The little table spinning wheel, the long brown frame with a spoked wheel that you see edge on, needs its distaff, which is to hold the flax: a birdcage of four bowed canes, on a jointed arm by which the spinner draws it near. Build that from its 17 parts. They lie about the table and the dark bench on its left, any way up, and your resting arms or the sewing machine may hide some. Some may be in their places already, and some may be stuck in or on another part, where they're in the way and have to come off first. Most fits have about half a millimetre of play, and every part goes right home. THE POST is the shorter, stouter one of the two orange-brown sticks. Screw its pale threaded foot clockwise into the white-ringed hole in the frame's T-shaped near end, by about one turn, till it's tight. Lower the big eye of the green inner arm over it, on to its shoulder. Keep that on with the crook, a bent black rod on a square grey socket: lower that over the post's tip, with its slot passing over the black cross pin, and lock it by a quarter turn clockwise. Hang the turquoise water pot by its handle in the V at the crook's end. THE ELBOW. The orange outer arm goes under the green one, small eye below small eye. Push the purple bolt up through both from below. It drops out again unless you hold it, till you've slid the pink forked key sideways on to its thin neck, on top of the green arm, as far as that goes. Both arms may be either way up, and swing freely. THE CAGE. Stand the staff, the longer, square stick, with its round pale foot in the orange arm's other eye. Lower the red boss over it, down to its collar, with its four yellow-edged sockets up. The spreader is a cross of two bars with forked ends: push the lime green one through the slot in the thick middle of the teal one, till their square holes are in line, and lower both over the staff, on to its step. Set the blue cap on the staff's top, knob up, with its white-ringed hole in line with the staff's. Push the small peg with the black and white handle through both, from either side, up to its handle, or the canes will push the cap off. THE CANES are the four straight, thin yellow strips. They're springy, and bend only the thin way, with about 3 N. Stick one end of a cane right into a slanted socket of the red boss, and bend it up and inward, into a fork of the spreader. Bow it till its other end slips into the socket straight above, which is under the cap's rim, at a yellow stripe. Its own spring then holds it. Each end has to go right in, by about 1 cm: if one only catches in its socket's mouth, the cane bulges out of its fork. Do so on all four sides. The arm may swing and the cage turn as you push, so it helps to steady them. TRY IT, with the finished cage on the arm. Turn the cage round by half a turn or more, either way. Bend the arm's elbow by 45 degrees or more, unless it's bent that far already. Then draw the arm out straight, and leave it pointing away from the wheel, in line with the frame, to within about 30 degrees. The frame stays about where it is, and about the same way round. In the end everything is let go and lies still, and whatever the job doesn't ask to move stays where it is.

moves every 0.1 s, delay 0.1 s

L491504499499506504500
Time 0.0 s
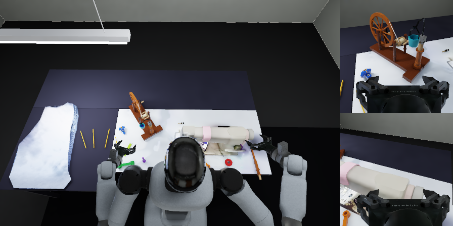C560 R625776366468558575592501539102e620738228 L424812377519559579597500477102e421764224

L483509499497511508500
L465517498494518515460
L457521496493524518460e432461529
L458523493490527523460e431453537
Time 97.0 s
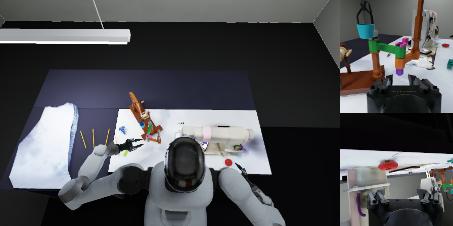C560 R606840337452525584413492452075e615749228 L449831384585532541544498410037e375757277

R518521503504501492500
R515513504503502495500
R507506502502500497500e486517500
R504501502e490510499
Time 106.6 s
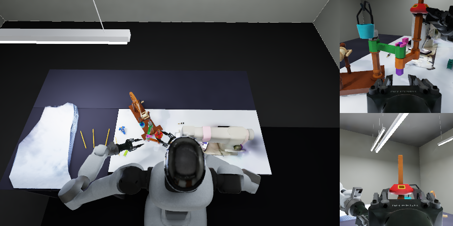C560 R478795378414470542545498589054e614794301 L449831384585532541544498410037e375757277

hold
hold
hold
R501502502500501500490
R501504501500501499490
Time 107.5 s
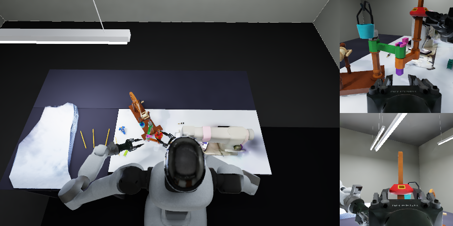C560 R478796378415471543546497589054e613795299 L449831384585532541544498410037e375757277

R501504501
R501502501
hold
hold
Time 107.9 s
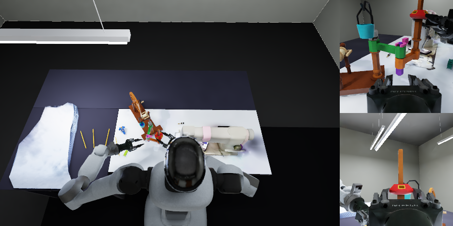C560 R478798378415471543546497589054e611797297 L449831384585532541544498410037e375757277

hold
R500507500
R499514501
R499519501
R499519500e488508492
R499519500e487508489
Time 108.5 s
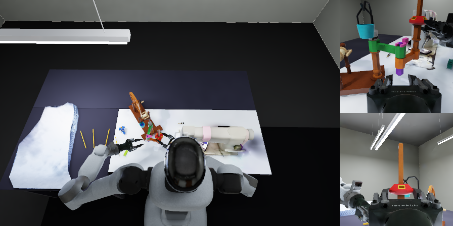C560 R477803378414470543545497589054e609798296 L449831384585532541544498410037e375757277

R500519502
R500519502
R500519501
R500515500e488506492
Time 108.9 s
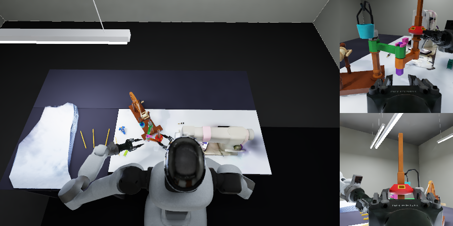C560 R478810379415470543546497589054e605800294 L449831384585532541544498410037e375757277

R499510500e488506490
R501505502
R501502501
hold
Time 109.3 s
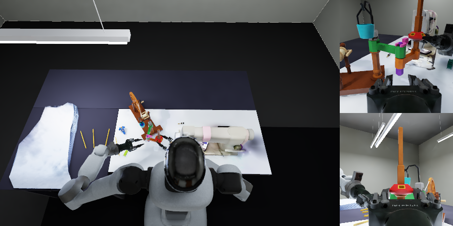C560 R477813379415470543546497589054e603802292 L449831384585532541544498410037e375757277

hold
hold
R500500500500501500514
R500500500500501500512
R500500500500500500511
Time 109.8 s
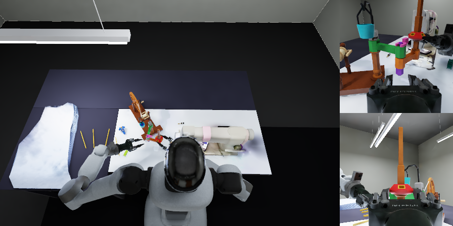C560 R477813379415471544546497589058e603802292 L449831384585532541544498410037e375757277

hold
hold
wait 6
R507502495 L495503497499497501500
R515504489 L489505493498495502500
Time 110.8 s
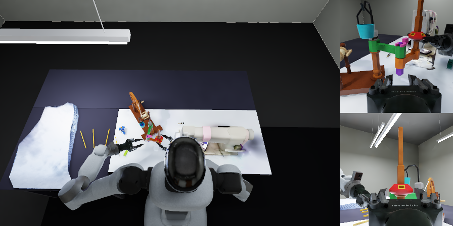C560 R478813379415470543546497589065e603801291 L449832384585533542545497411037e375756276

R523506484499499500476 L481508486496491503500
R525505482499498500476e512491477 L475509485495488505500
R525500477498497499482e514488473 L467515476493483507500
R523494473497496499495 L460516472492479508500
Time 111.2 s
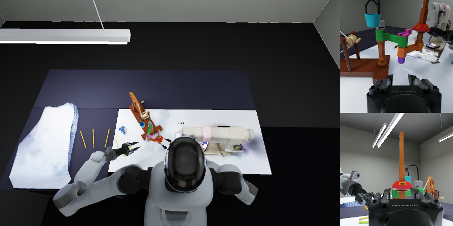C560 R488815371414472542544498590042e611796285 L436837379573542555562495421037e375747265

R523489465496494498500 L456519466491477508500
R524486461496493498500 L454518468491477509500
R530490456494490495500e536462475 L459516471492479508500e524487454
R536494455493489492500e539454477 L464513475493482507500e523491462
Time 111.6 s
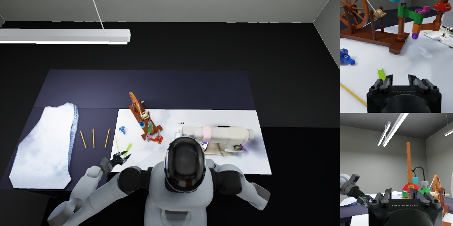C560 R497811359409477535536502593041e622787279 L418845367549556567582495443037e381740249

R545511468494490486500 L471510481495485506500
R548527477495489481500 L476508484496488505500
R551539488496490477500 L484506489497491503500
R550543492496492475500e522463505 L488505492498494502500
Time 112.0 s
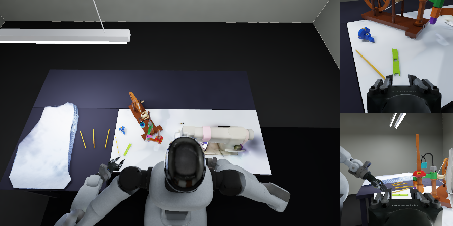C560 R515818348402500522522504597041e637768277 L406850358530564570592498462037e388737238

R549545493497494474500e518464501 L494502497499497501500
R547544490497496473500 L498500499
R542539489497497474500
R536533489498498477500
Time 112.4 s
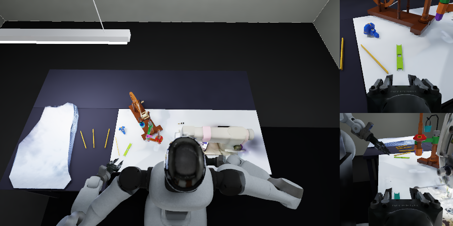C560 R537837345410542513515501599041e645752280 L404851357527566571594498466037e390736236

R528527490498498482500
R523522491498498486500
R516515494499499490500
R511511495499499492500
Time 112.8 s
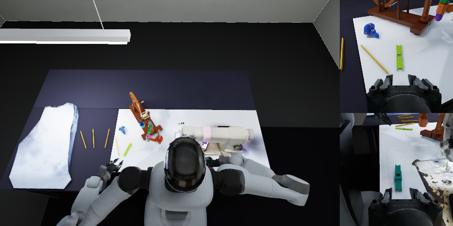C560 R546846343420559511513499599041e647745282 L404851357527566571594499466037e390736236

R504505496499499496500e499500497
Re499502496
hold
hold
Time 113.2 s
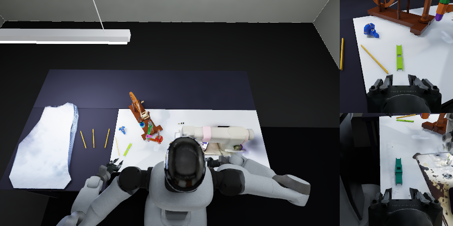C560 R548848342424564510513499599041e648744282 L404851357527566571594499466037e390736236

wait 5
L504503509
L508505518
L512509524
L512513523500500500500
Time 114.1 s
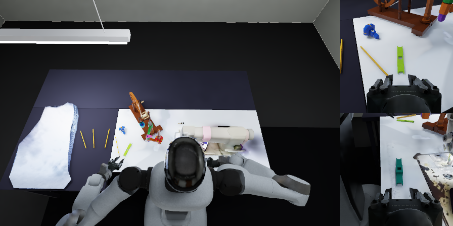C560 R548848342423564510512499599041e648744282 L405852361526566571594499466037e388739238

L508513516
L505511510
L502507504500500500463
L500503501500500500463
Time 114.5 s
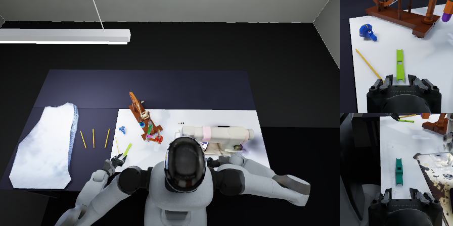C560 R548848342423564510512499599041e648744282 L408856368526566571594499467032e386745243

L499502500500500500474
L499501500500500500482
L500501499500500500482
L500501499500500500482
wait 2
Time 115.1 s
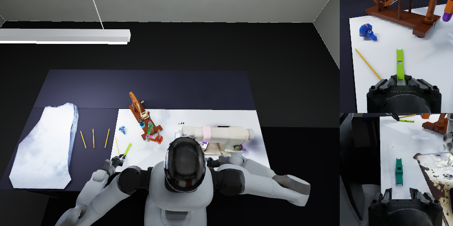C560 R548848342423564510512499599041e647745282 L408857368526565571594498467018e386745243

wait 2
R493502501
R486503501
R479504502
R478505503
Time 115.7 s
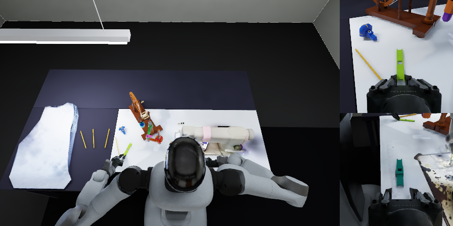C560 R544849342424564510512500599041e646748281 L408857368526565571594499467018e386745243

R479508503
R482510504
R489510503
R494507503
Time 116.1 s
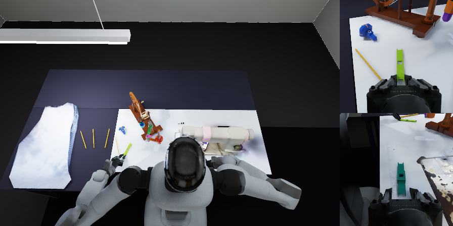C560 R537852342423564510512499599041e643757279 L408857368526565571594499467018e386745243

R498504502500500500460
R500502501500500500460
R501502501500500500470
R501502500500500500483
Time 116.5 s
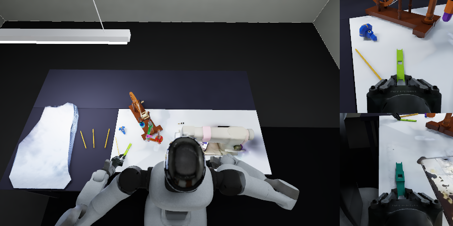C560 R535853343423563510512499599018e642760279 L408857368526565571594499467018e386745243

R501501500500500500483
R501501500500500500483
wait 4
R501491501 L501491500
R500481502500501501490 L502482501
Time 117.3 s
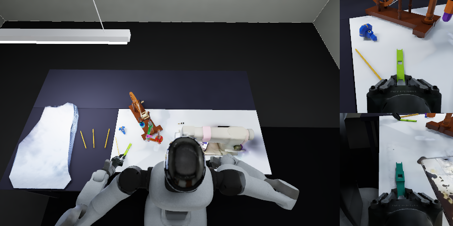C560 R536853342423563509512500599018e642759279 L408857368526566571594499467018e386744243

R496463504501503504490 L506465504501502500490
R493452504500505506490 L511452508501504500490
R488442507500508509490 L518443511501506500490
R484436510500511512490 L525437514502508499490
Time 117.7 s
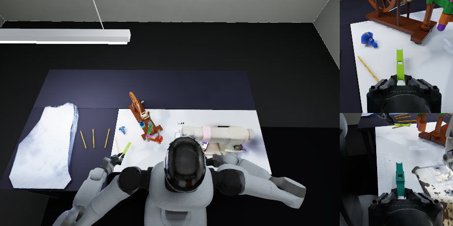C560 R534836346420557517521502598018e646747281 L410842368527567569593499464018e387736239

R480435510498512514490e509463504 L529435515502509499490
R477436511497512514490e506468506 L530435515502509500490e507492490
R474437517497513513490 L530436514502509500490e507500491
R473438519497512511490 L529436514503508499490
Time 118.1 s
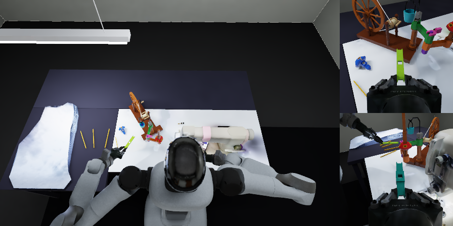C560 R528815351415544529537510592018e649736282 L418822372534567565589498455018e388731237

R472443526497512509490 L527443513503508499490
R471448532496512507490 L526451511502508500490
R473455537497511505490e479575479 L528458512501509500490
R476461536499510504490e474577495 L531462513501510500490
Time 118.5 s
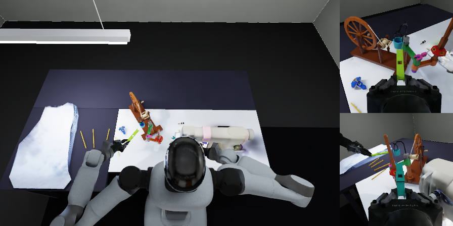C560 R519796362418540542552521583018e647744281 L428802377541567563585498447019e387731238

R478468536499510503490 L539471516502512500490
R478473534499510501490 L546478518502514500490
R477478532499510499490 L548491518501515500490
R476482530500510498490e473542555 L546501519501515500490e472489560
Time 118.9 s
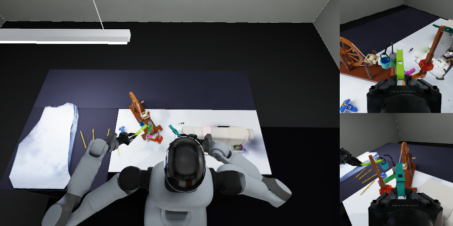C560 R510788378428543554567524570018e634773288 L445792384552566554573499432019e377731254

R478487525501508497490e488516564 L537507515500512499490e478487553
R482495519501506494490 L530509511500510499490
R481503517500505493490 L521506508500507499490
R479506516500504492490e482501564 L516503506500505499490
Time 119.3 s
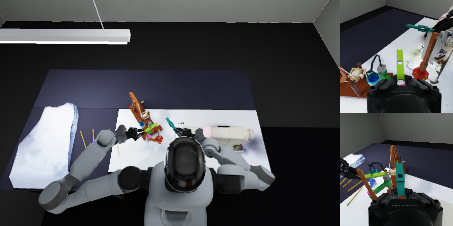C560 R504786386437548561576519562018e626783306 L457796389559566547563499423019e369728271

R479510516500503489490e480494568 L509500503
R478511516500502488490 L506498501
R477511515499500489490 L504497500
R477512513499500489490e471487556 L504496500
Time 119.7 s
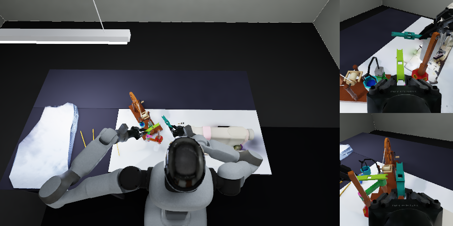C560 R495792392449559563581507558018e615782332 L459797391560566545561498421019e368727276

R484508512500500491490e479484545 L504496500
R487505507500499494490 L504496500
R494501505500500497490 L503497500
R496500501e497495508 L502498500
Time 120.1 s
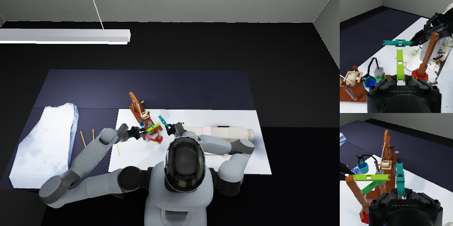C560 R490794396455563563581500558018e608779345 L460797391560566545561498421019e368727276

Re501495505 L502499499
L502499499
hold
hold
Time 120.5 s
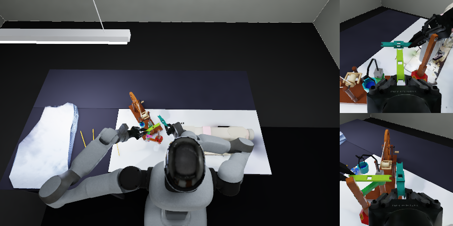C560 R490794396456564563581499558018e607778346 L460796391561566545561498421019e368727276

hold
L500501501503499501490
L501501502505499503490
L503502500503499502490
L504501500
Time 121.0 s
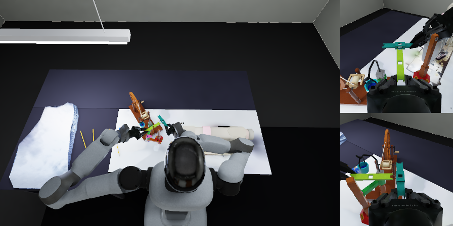C560 R490794396455564563581499558018e607778346 L460796392559565549562503421019e368727275

L503502501
L504501502
L503501502
L502501501
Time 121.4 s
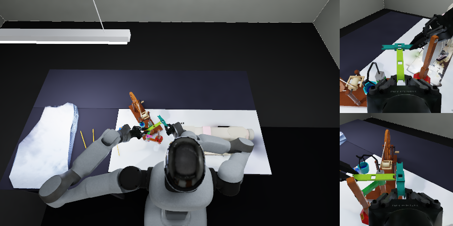C560 R490794396455563563581499558018e607778346 L462796392559564549562504421019e368727277

L501502500
L501502500
L501502500
L501502501
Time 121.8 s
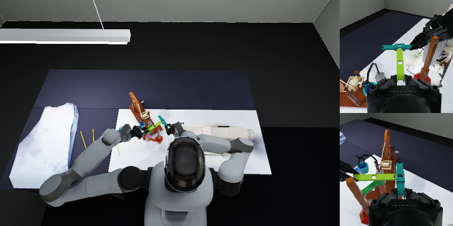C560 R490794396456563563581499558018e607777346 L462796393558565549562504422019e368727278

L501501501
L501500501
L500500501
L501500501
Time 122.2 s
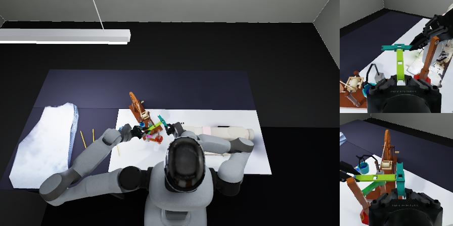C560 R490794396455563563581499558018e607777346 L463796393559565549562503421019e368727279

L501501501
L502501500
L501501501
L501501501
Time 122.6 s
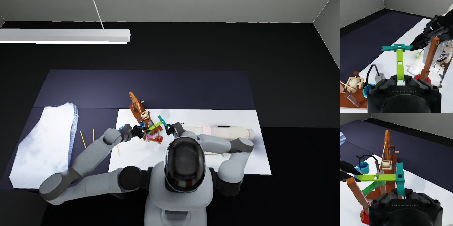C560 R490794396455563563581499558018e607777346 L464796393558565549562504422019e367727279

L503501502
L505501503
L503501503
hold
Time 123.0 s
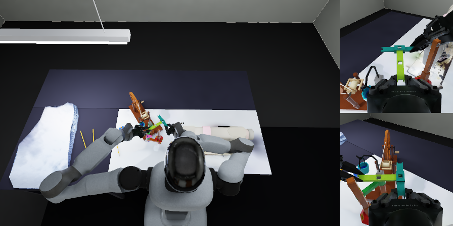C560 R490794396455563563581499558018e607777346 L465796394558565549562504422019e367727281

hold
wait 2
L506501504
L512501508
L514500510
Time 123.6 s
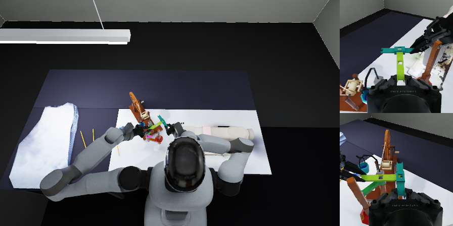C560 R490794396455563563581499558018e607777346 L467796396559565549562503422019e367726284

L514500509
L514500510
L514501510
L511501508
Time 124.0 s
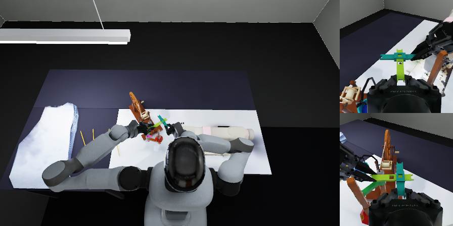C560 R490794396455563563581499558018e607777346 L473796400558565549562503422019e366725294

L508501505
L503500502
hold
hold
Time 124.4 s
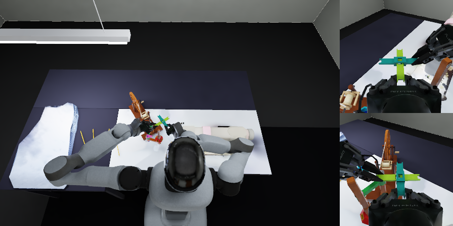C560 R490794396455563563581499558018e607777346 L475796402558565549562504422019e366724299

hold
L500500501
L500499501500501501490
L501499502
L502500502
L503500503
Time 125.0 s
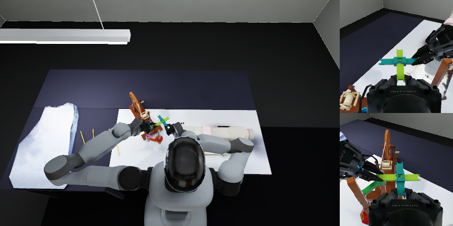C560 R490794396455563563581499558018e607777346 L475796402558565548561504421019e366724300

L504500503
L502500502
hold
hold
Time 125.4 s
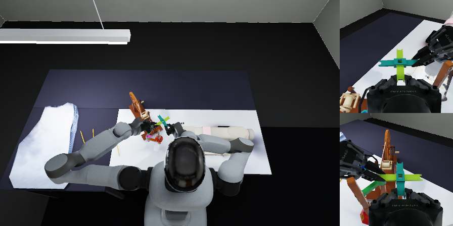C560 R490794396455563563581499558018e607777346 L476796403558565548561504421019e366724301

hold
L500500500500500500514
L500500500500500500514
L500500500500500500512
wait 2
